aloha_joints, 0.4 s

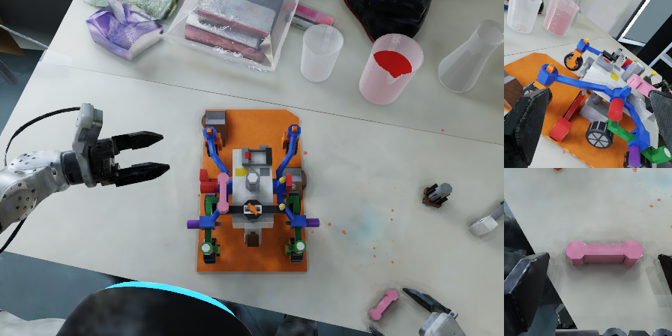R joints 29 -66 13 25 50 -45 62, 132 -272 18, 54 68 -50, 78 -62 0, 81. L joints -38 86 -57 -1 -99 -2 -52, 298 136 155, 41 -90 -15, -78 -43 46, 73. Camera 83 -44 682, 37 6 -93, 16 -99 0
[-0.670, 1.494, -0.986, -0.012, -1.732, -0.029, -0.912, 0.89, 0.508, -1.158, 0.223, 0.432, 0.876, -0.778, 1.080, 0.99]

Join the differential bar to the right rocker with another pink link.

[-0.670, 1.494, -0.986, -0.013, -1.732, -0.029, -0.912, 0.90, 0.468, -1.148, 0.257, 0.398, 0.819, -0.737, 1.010, 0.57]
